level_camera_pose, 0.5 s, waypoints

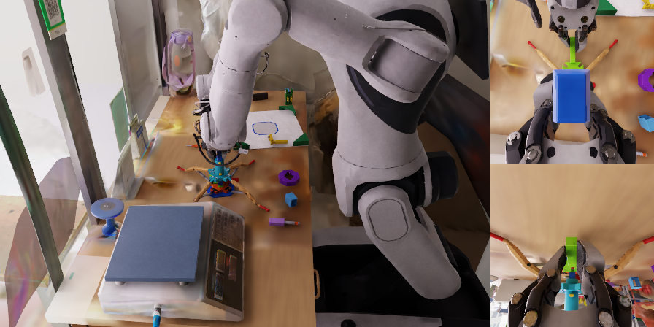R -93 795 1134, 1 98 -22, 99 2 15, 14. L -76 674 1023, -11 70 70, 99 0 15, 15. Camera 825, 0 58 82, 100 0 0
R477699533501598478599502515014 L481669506489570570599500515015

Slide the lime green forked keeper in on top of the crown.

R477699531501598478599502515000 L481669506489571570599500515000
